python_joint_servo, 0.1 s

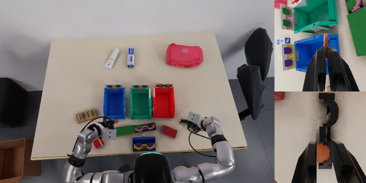R joints -59 -87 65 11 37 22 59, 271 -268 39, 15 31 -94, 89 -46 0, 17. L joints -11 68 19 -34 -8 11 -64, 256 157 167, 52 -56 -65, -74 8 -67, 4. Camera 33 38 1035, 41 0 -91, 0 -100 0
right.servo_j([-1.035, -1.511, 1.138, 0.199, 0.653, 0.379, 1.025])
right.gripper.move(0.017)
left.servo_j([-0.190, 1.191, 0.328, -0.588, -0.140, 0.188, -1.117])
left.gripper.move(0.004)

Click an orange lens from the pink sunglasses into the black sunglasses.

right.servo_j([-1.027, -1.483, 1.141, 0.214, 0.657, 0.374, 1.009])
left.gripper.move(0.000)
